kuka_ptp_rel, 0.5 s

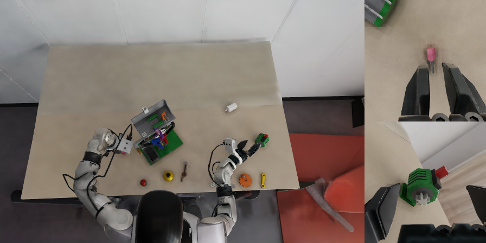R joints -21 -24 6 7 -14 45 -36, 357 -338 72, 68 -72 -12, -35 -47 81, 73. L joints -70 63 -68 33 -6 -11 -79, 308 232 47, -5 -18 -98, -96 26 0, 15. Camera 26 -43 1092, 38 1 -92, 4 -100 1

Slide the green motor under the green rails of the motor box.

R: PTP_REL {A1 -3.01, A2 0.60, A3 -4.20, A4 5.49, A5 3.27, A6 -1.57, A7 1.27}
R: GRIP(72.6)
L: PTP_REL {A1 -2.88, A2 0.69, A3 -6.13, A4 0.41, A5 -3.44, A6 -0.68, A7 2.19}
L: GRIP(16.0)
